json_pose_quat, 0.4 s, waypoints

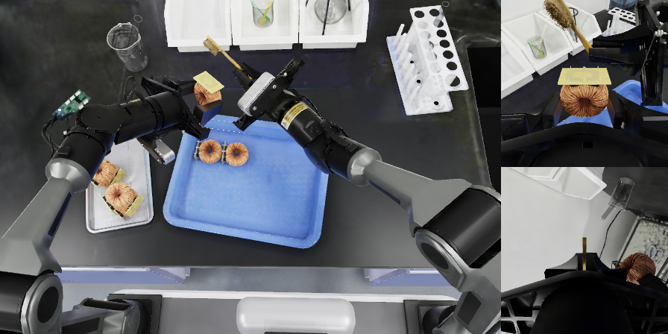R 434 66 232, 75 66 -8, -64 69 -34, 4. L 387 141 223, 59 -59 -55, -69 -72 2, 53. Camera 2 4 856, 36 7 -93, 2 -100 -7
{"right": {"position": [0.434, 0.066, 0.232], "rotation": [0.666, -0.376, 0.632, 0.125], "gripper": 0.004}, "left": {"position": [0.387, 0.141, 0.223], "rotation": [0.185, 0.818, -0.325, 0.437], "gripper": 0.053}}

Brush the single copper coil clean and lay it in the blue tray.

{"right": {"position": [0.441, 0.058, 0.259], "rotation": [0.686, -0.437, 0.580, 0.042], "gripper": 0.000}, "left": {"rotation": [0.187, 0.818, -0.325, 0.437], "gripper": 0.012}}
